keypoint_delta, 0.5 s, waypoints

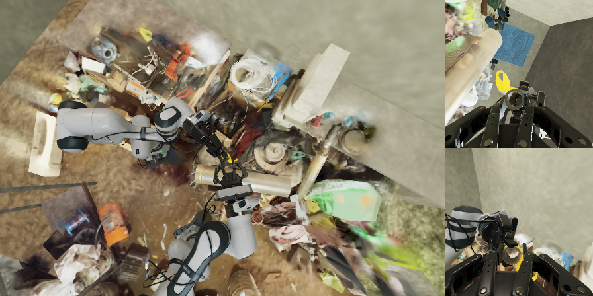R 15 739 62, -19 24 95, 98 -1 19, 40. L 4 752 69, 67 -12 -73, 16 -94 31, 37. Camera 1394, 0 99 14, 100 0 0

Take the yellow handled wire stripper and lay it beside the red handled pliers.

R499502500471500494529500506 L499500500494534490506465512
